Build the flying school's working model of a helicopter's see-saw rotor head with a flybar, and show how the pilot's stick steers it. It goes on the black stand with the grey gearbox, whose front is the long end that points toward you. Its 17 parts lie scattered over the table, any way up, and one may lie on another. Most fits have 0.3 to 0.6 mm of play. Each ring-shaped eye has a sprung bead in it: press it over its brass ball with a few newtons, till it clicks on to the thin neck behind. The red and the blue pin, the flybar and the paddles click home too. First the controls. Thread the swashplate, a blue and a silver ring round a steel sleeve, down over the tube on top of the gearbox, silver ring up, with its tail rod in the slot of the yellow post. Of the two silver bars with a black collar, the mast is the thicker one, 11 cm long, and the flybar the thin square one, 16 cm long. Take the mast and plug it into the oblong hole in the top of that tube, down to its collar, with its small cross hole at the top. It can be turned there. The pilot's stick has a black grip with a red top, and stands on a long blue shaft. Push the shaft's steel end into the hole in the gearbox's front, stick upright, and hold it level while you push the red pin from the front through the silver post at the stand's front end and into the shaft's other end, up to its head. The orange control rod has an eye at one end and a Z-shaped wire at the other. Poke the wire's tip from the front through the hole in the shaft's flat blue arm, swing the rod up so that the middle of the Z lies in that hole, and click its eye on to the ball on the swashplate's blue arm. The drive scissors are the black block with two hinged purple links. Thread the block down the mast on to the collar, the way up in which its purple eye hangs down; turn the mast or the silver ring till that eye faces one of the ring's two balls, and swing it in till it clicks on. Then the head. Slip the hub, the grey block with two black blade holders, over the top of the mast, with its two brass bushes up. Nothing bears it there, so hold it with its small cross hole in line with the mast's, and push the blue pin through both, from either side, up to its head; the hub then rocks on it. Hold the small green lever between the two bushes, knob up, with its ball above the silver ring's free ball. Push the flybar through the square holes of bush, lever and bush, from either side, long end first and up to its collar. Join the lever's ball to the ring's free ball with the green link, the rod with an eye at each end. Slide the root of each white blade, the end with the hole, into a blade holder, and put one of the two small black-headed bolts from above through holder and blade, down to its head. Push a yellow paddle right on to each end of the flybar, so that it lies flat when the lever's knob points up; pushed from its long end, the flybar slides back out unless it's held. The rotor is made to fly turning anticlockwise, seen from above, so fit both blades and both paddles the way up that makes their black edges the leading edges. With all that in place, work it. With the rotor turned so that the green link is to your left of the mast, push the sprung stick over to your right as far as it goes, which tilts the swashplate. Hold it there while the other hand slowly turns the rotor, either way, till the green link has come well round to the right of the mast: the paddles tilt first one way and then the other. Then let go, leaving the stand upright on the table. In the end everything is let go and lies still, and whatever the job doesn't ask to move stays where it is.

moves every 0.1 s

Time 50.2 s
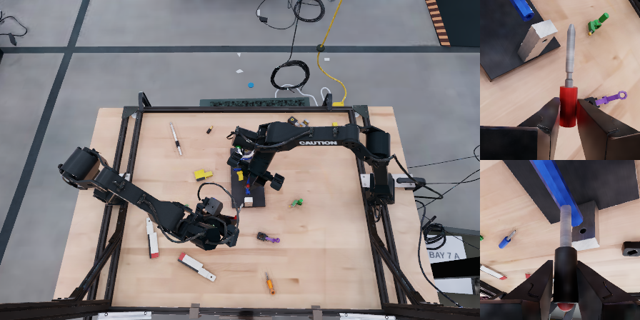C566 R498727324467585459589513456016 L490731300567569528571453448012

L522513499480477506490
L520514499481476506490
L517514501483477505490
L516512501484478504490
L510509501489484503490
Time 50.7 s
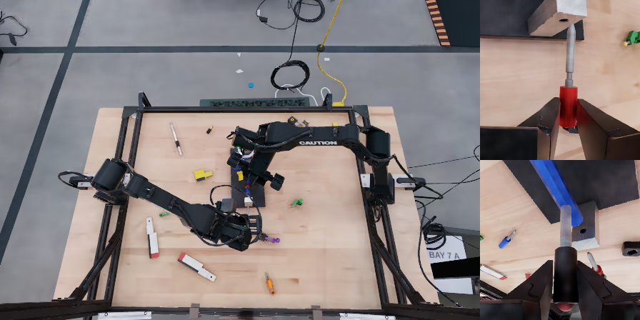C566 R498727324467585459589513456016 L499738300549582529587451494012

L506506501493489503490
L502502500497495501490
hold
hold
hold
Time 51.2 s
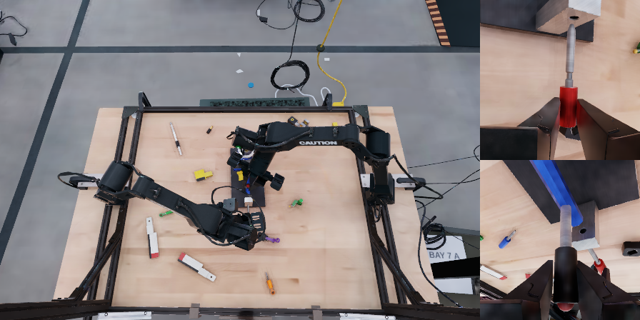C566 R498727324467585459589513456016 L500739300545585529588452502012

hold
L502499499500500501490
L504499499500500502490
L503500502
L500500505
L499501506
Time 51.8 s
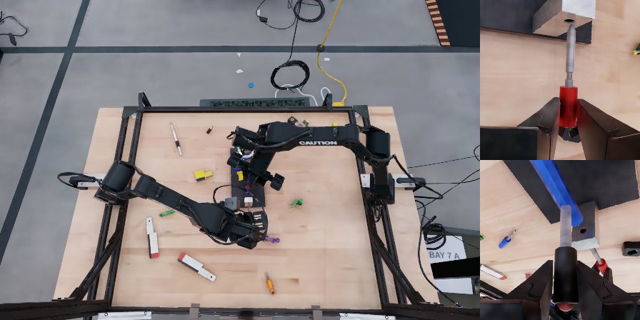C566 R498727324467585459589513456016 L500739301544585529589454502012

L500501504
L500500504
L499500505
L500500504
L501499503
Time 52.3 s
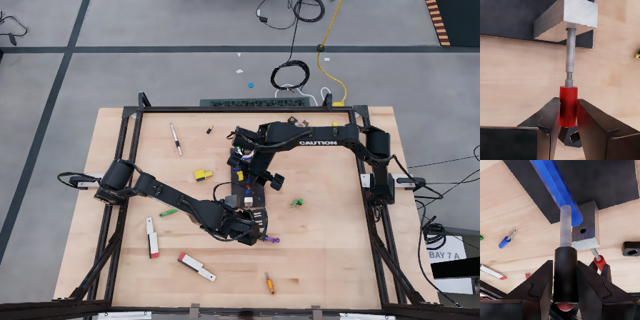C566 R498727324467585459589513456016 L500739303543586528589454502012

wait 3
L500500503
L500500504
L500500507
L500499510
L500499511
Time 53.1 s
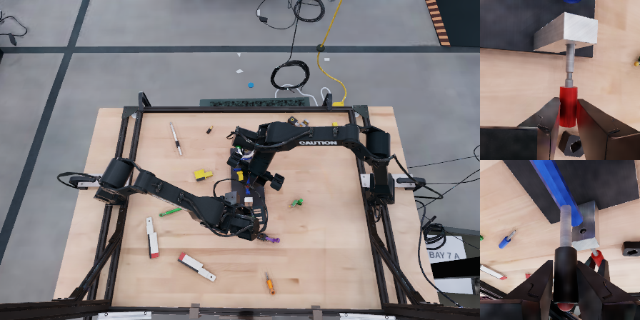C566 R498727324467585459589513456016 L500739306543586528589455502012

L499500510
L500500507
L500499506
L500499506
L500500506
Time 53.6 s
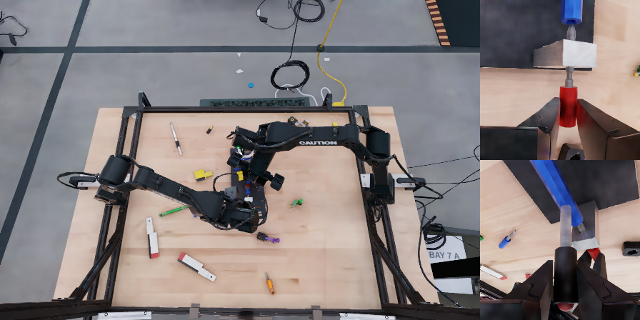C566 R498727324467585459589513456016 L500739310543586528589454502012

L500500505
L500500503
L500500503
L500499504
L500500503
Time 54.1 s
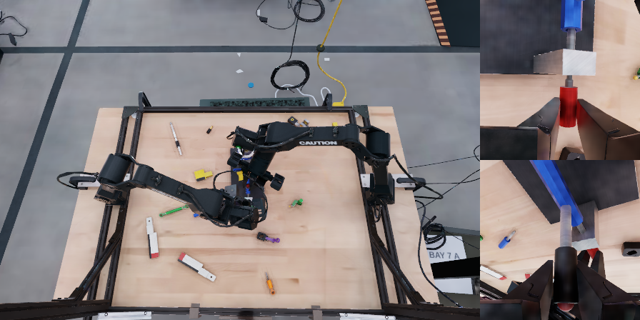C566 R498727324467585459589513456016 L500739311543586528589455502012

hold
hold
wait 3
L500500503500499499490
L500499505
L500500505500498499490
